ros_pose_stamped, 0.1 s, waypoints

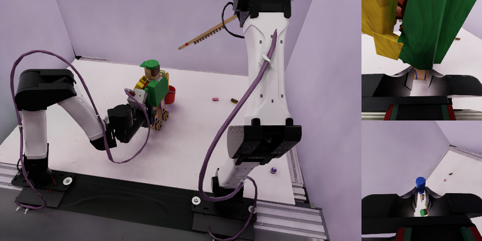R 324 -297 494, 92 -27 -29, -39 -52 -76, 23. L 305 -1 102, 97 -24 -2, -24 -97 2, 32. Camera -346 -219 727, 70 11 -71, 15 -99 0
right_pose: {position: {x: 0.3239, y: -0.2970, z: 0.4939}, orientation: {x: -0.664, y: 0.455, z: -0.564, w: 0.186}}
right_gripper: {position: 0.0225}
left_pose: {position: {x: 0.3053, y: -0.0010, z: 0.1024}, orientation: {x: 0.709, y: -0.080, z: 0.695, w: 0.091}}
left_gripper: {position: 0.0316}

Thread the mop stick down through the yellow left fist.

right_pose: {position: {x: 0.2957, y: -0.2784, z: 0.5202}, orientation: {x: -0.648, y: 0.400, z: -0.618, w: 0.194}}
right_gripper: {position: 0.0120}
left_pose: {position: {x: 0.3072, y: -0.0029, z: 0.0965}, orientation: {x: 0.712, y: -0.090, z: 0.691, w: 0.086}}
left_gripper: {position: 0.0202}
